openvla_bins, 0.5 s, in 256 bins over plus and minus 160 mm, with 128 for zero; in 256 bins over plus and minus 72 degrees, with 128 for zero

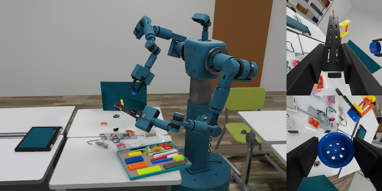R -57 -38 1804, -49 87 -3, -72 -43 -54, 48. L -62 106 1654, -78 -26 57, 49 -82 29, 24. Camera 876, 0 -94 -34

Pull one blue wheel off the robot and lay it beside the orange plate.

128 128 127 95 186 126 20 128 129 128 208 156 69 0
